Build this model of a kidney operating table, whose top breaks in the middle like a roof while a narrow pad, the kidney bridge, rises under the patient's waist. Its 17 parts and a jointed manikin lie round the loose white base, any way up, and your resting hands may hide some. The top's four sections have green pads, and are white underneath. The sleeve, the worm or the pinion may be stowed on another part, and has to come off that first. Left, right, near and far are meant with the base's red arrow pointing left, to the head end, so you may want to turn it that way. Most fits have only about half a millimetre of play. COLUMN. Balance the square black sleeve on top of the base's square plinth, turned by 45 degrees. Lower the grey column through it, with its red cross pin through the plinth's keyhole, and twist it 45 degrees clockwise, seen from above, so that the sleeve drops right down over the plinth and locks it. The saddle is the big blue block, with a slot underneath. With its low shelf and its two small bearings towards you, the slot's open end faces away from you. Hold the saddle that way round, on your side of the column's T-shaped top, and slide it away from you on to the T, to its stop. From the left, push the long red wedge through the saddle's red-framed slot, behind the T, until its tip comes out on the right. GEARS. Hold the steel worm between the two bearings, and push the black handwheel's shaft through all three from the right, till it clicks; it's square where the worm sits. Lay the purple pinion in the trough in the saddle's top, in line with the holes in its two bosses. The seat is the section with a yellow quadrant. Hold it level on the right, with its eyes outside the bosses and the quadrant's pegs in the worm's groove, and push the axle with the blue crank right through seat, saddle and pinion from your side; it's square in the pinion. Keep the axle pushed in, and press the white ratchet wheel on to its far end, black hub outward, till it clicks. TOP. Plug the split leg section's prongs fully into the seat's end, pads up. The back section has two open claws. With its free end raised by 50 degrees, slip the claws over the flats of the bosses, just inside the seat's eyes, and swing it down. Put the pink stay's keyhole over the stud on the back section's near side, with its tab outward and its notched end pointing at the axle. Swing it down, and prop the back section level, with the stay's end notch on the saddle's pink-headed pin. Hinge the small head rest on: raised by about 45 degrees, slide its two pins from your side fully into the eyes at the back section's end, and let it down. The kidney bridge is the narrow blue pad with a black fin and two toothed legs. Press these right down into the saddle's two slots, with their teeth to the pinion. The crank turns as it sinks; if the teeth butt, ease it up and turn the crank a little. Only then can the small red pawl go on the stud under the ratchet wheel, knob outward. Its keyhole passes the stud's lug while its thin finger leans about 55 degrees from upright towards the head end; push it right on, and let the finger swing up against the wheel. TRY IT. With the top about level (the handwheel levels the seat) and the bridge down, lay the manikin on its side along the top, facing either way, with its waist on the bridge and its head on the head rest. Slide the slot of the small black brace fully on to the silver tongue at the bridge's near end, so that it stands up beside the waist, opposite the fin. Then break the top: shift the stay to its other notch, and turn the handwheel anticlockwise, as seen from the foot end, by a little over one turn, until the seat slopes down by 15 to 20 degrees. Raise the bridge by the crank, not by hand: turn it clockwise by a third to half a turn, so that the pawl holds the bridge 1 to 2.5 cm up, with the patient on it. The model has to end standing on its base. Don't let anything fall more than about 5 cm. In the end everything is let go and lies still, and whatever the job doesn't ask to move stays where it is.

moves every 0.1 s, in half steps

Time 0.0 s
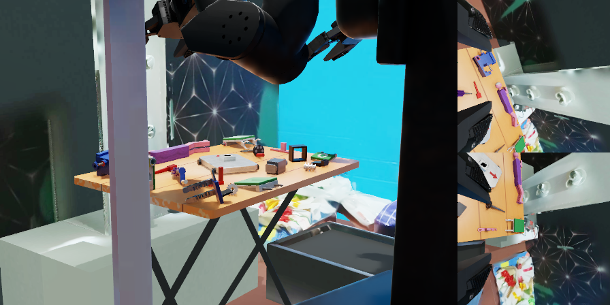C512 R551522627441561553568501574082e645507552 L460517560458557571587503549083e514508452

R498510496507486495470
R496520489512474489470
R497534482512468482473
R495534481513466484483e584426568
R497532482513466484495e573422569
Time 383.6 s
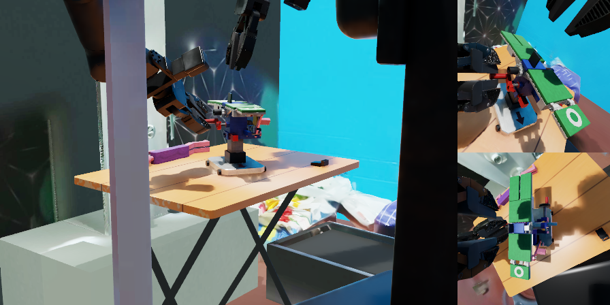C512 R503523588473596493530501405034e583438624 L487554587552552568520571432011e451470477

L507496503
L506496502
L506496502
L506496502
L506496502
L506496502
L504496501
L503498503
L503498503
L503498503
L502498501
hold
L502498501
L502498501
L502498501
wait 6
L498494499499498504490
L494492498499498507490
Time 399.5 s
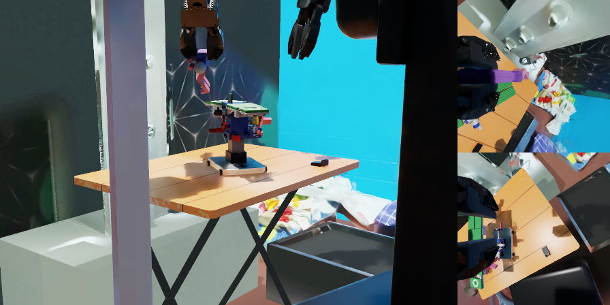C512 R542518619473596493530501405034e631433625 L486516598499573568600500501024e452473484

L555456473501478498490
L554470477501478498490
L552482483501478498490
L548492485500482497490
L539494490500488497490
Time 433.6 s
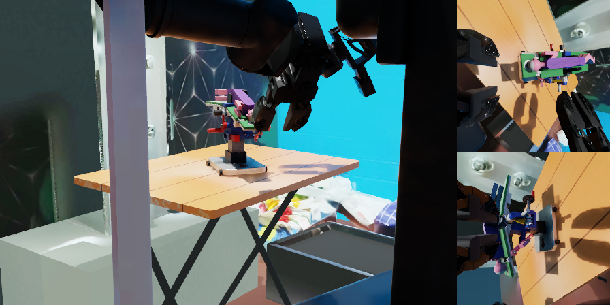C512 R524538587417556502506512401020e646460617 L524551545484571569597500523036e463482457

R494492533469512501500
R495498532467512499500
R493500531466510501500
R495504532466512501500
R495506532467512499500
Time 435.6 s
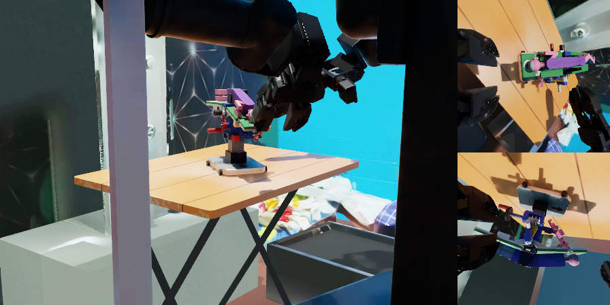C512 R518547611411533470478409465020e637467618 L524551545484571569597500523036e463482457

R501548521474508497500
R505544517478506498500
R504528508487504497500
R505526507490502497500
R502522504488502498500
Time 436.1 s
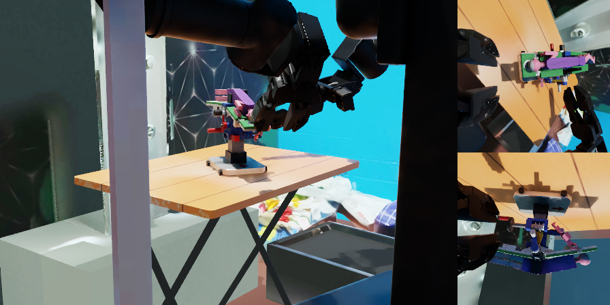C512 R517553615409529469477405480020e630472618 L524551545484571569597500523036e463482457

R503524505490504497500
R505522504491502498500
R503520503491502498500
R502520504491502498500
R503518503491502498500
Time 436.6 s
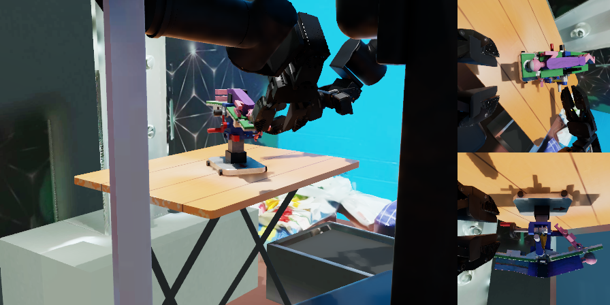C512 R517557616409527469476404489020e627475618 L524551545484571569597500523036e463482457

R504516501494502498500
R504512498
R504508495
R502506494
R504504495
R504504495
R503504497
R503504497
R503504497
R503504497
R503506497
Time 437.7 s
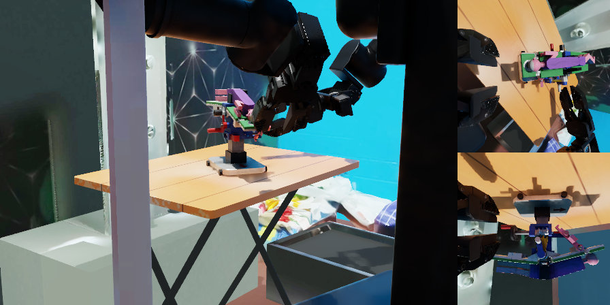C512 R517558617409527469475404490020e626476618 L524551545484571569597500523036e463482457

R503504497
R503502497
hold
hold
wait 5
R485506493499498502500
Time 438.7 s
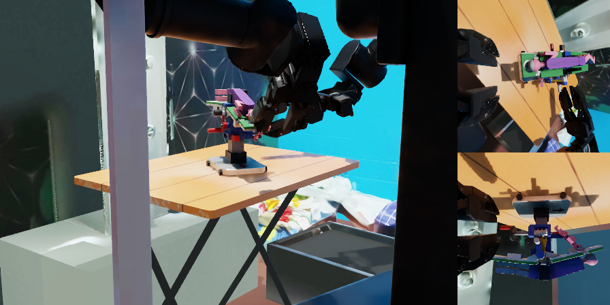C512 R517559616409526469475404491020e625477617 L524551545484571569597500523036e463482457

R473510489
R473512486
R479510494
R483508496
R484504497
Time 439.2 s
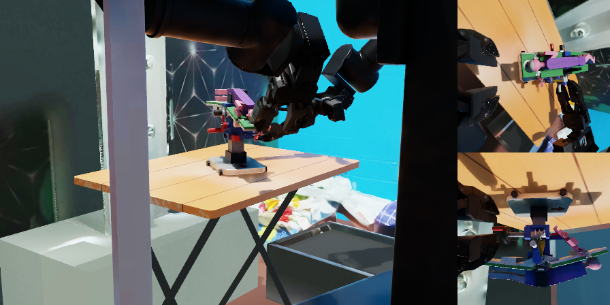C512 R512561613409526468476403491020e621479617 L524551545484571569597500523036e463482457

R490502500
R490502500
R487502500
R486502499
R486502499
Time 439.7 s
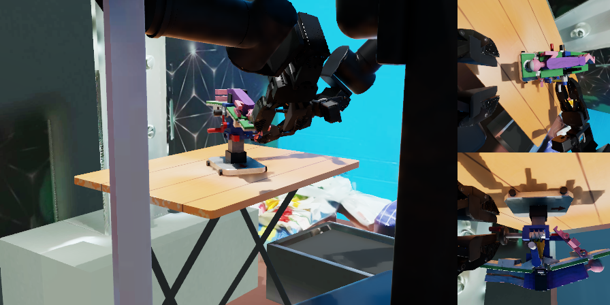C512 R509562612409526468476403491020e619480617 L524551545484571569597500523036e463482457

R489502501
R493500502499502502480
R496498505499502502480
R497498503500500500486
R497498503500500500492
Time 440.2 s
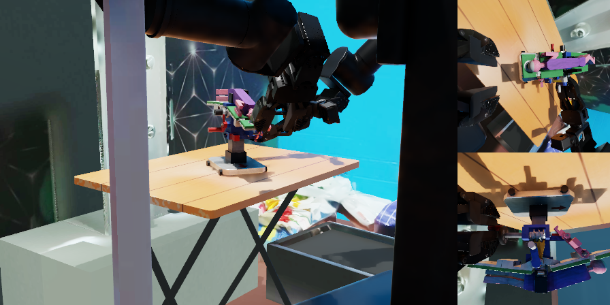C512 R509562612409526468476403492008e618481616 L524551545484571569597500523036e463482457

R497498503500500500492
R499498502500500500492
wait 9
R494500501
R488500498
R485496496
R485494496
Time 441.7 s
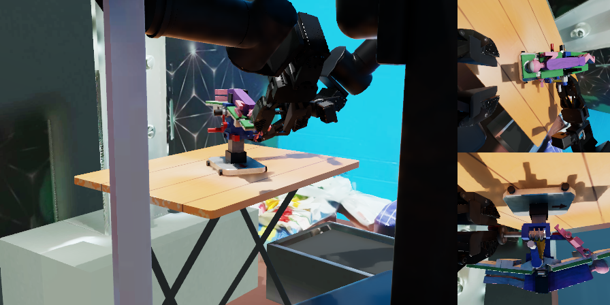C512 R507562612409526468475403492008e617481616 L524551545484571569597500523036e463482457

R487488497
R488486496
R493482497
R494480498
R497478500
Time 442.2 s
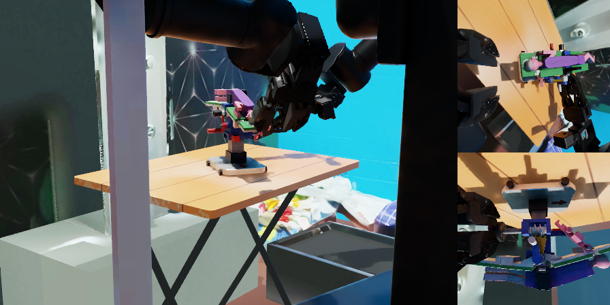C512 R506559611409527468475404491008e618480617 L524551545484571569597500523036e463482457

R499476502
R506484502
R509488502
R510492503
R512496504
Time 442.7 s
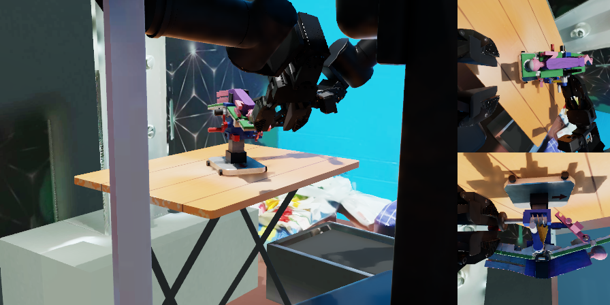C512 R507556612409526468476403492008e621478618 L524551545484571569597500523036e463482457

R515500504
R516502505
R515508504
R513512503
R510518503
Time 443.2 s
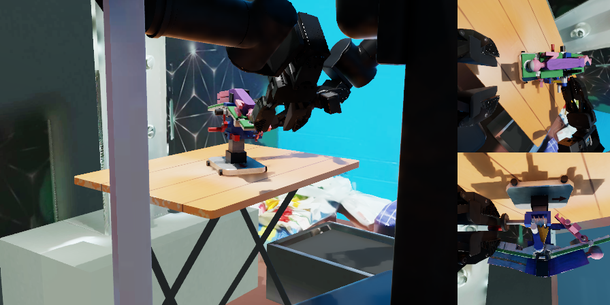C512 R510556613409525468477403492008e622478618 L524551545484571569597500523036e463482457

R509522502
R507524501
R507528498
R505530497
R504534495
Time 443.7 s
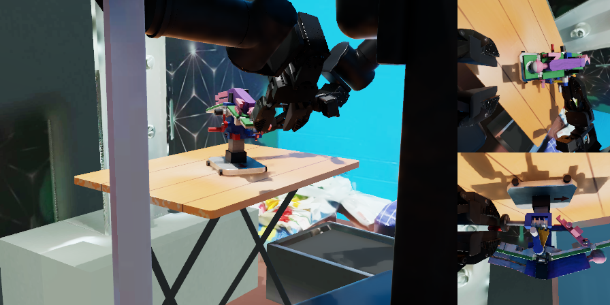C512 R508557614408522468479403493009e620479617 L524551545484571569597500523036e463482457

R503534493502500494492
R503536490503500493492
R509534489502498491492
R507534488502498491492
R506534487502498491492
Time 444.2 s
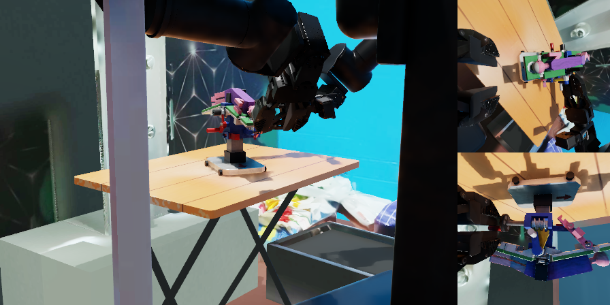C512 R506557614407521469480402492009e618480617 L524551545484571569597500523036e463482457

R506534487502498491492
R507530485500498490492
R505528484500498490492
R508528483502498491492
R510528485501498493492
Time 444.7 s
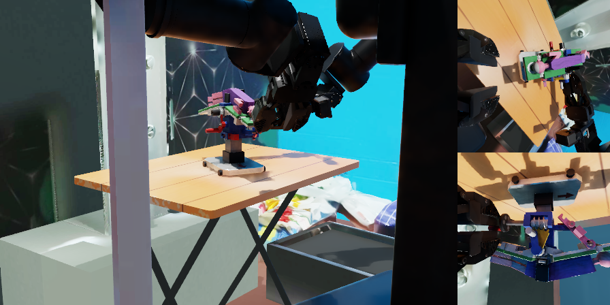C512 R504557614408522469479403492009e617480617 L524551545484571569597500523036e463482457

R513528484501498493492
R514528486501496493492
R514528486501496493492
R514528486501498493492
R514528486501498493492
R514528486501498493492
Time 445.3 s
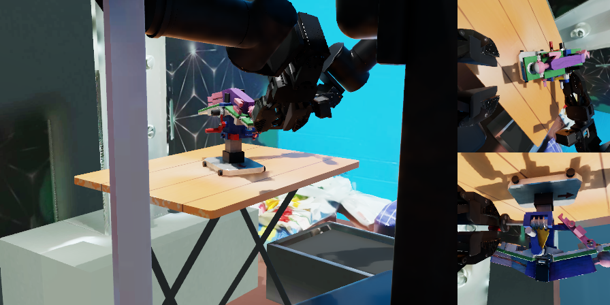C512 R504557614408522469479403492009e617480617 L524551545484571569597500523036e463482457

R514528486501498493492
R514528486501498493492
R511526483501496493492
R505522481501496493492
R502518481501498493492
R502512481501498493492
R507508482499496494492
R508504483
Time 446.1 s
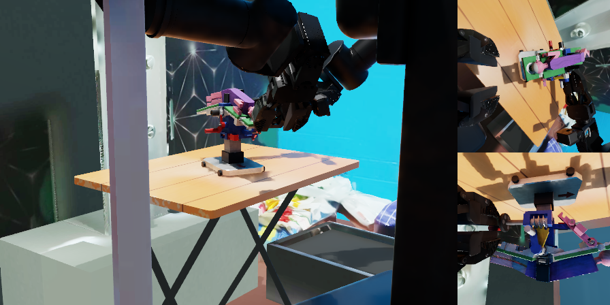C512 R503556613408525469477403491008e618479617 L524551545484571569597500523036e463482457

R510500485
R510496488
R510494490
R511492493
R513494497
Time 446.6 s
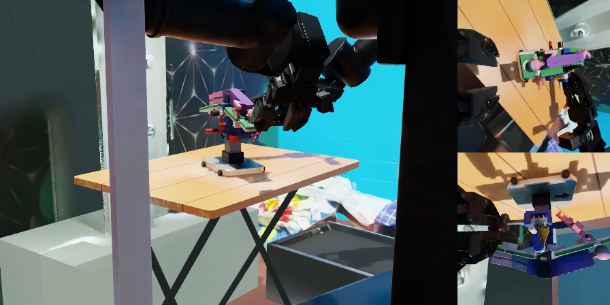C512 R505555613409526468476403491008e620478618 L524551545484571569597500523036e463482457

R511496499
R508496499
R508498499
R510500503
R509500502
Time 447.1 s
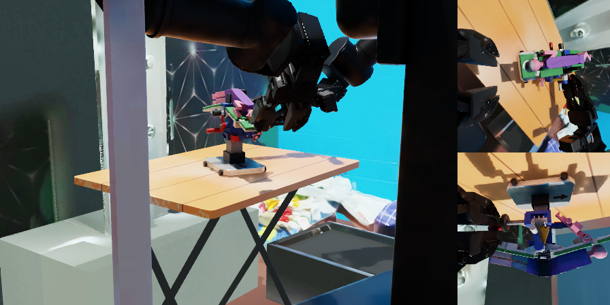C512 R507555613409526468475403491008e621477618 L524551545484571569597500523036e463482457

R504500501
hold
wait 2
R504502501
R507506503
R509512505
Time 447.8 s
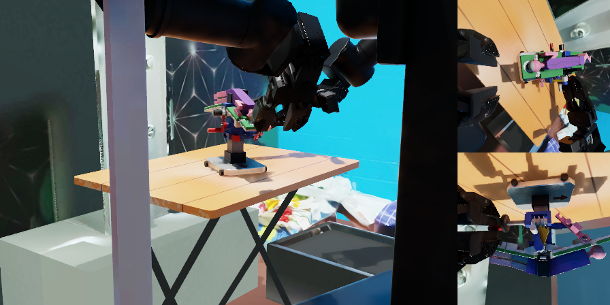C512 R508556613409525468476403491008e621478618 L524551545484571569597500523036e463482457

R507514503
R504516501
R503520500
R501522498
R500524497
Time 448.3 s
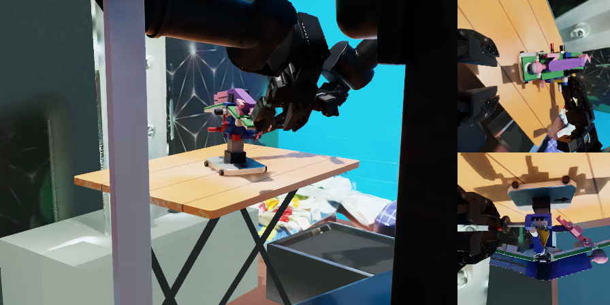C512 R508557614408524468478403492008e619479617 L524551545484571569597500523036e463482457

R503520497
R502522494
R499526492
R502524491
R502524488
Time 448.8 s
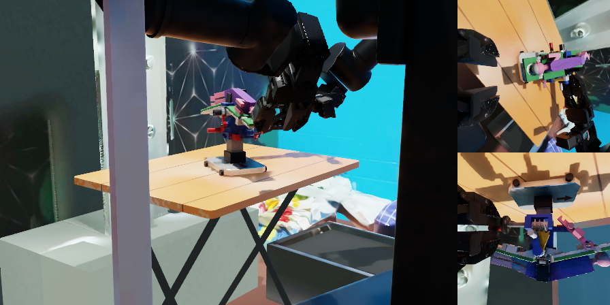C512 R506557614408523468479403492008e617480617 L524551545484571569597500523036e463482457

R500526487501500493492
R500526487501500493492
R506526487501498493492
R510526488501498493492
R510526488501498493492
R510524488501498493492
R510524488501498493492
R510526488501498493492
R510526488501498493492
R510526488501498493492
R509522489501496496492
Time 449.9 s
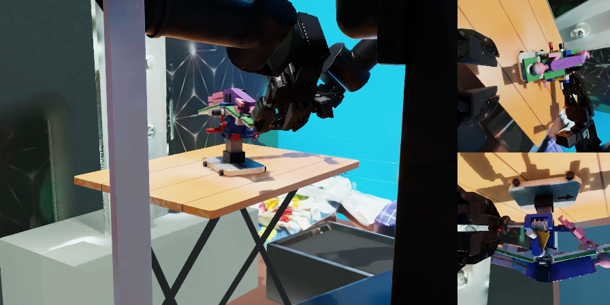C512 R505557614408523469479403492008e617480617 L524551545484571569597500523036e463482457

R509518489501492496492
R509514489499490494492
R509512492499490494492
R509508492501490496492
R506506492501490498492
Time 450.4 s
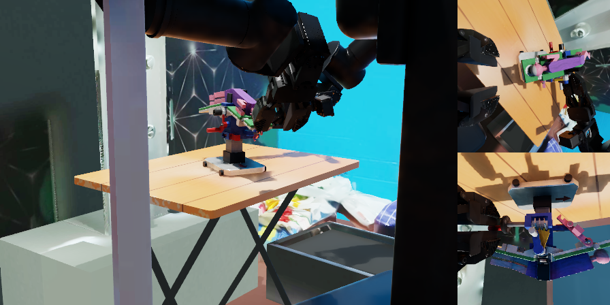C512 R505557614410523462479403491008e613479618 L524551545484571569597500523036e463482457

R505502494501490498492
R504502495500490497492
R503502497498494499492
R503504497
R503506497
